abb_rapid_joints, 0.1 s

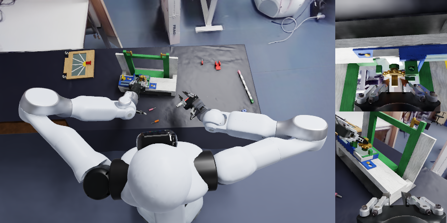R joints 25 15 -90 137 70 -13 32, 433 -128 150, 76 38 -53, 56 -79 25, 25. L joints 135 51 -70 -119 71 23 47, 562 89 142, 83 -22 -50, 25 97 -1, 22. Camera -28 -21 1167, 34 -2 -94, -9 -100 -1
T_ROB_R: MoveAbsJ [24.7,15.1,-90.5,137.0,69.6,-13.0,32.4], vmax, fine, tool0;
T_ROB_R: g_MoveTo 25.0;
T_ROB_L: MoveAbsJ [135.4,50.6,-70.2,-118.7,71.1,23.4,46.5], vmax, fine, tool0;
T_ROB_L: g_MoveTo 22.2;

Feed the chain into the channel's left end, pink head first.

T_ROB_R: MoveAbsJ [24.2,9.8,-91.2,136.1,67.3,-11.7,28.2], vmax, fine, tool0;
T_ROB_R: g_MoveTo 25.1;
T_ROB_L: MoveAbsJ [135.5,49.1,-71.0,-120.1,72.3,22.3,47.5], vmax, fine, tool0;
T_ROB_L: g_MoveTo 22.9;
